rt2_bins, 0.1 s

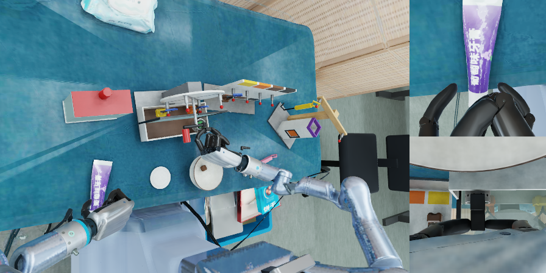R 399 12 94, 83 10 -55, -11 99 0, 17, tips -6 99 109, -24 113 138, -25 80 84, -39 82 69, -57 80 61. L 215 319 63, -3 6 -100, -15 -99 -6, 49, tips 30 88 122, 57 127 143, 46 80 85, 53 84 62, 67 80 48. Camera 347 493 797, 4 -56 -83, -4 -83 55

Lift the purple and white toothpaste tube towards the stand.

0 128 128 125 128 131 128 255 128 128 128 128 128 128 128 128 128 128 128 128 128 128 128 128 128 128 128 128 128 119 128 128 128 128 128 128 128 128 128 128 128 128 128 128 128
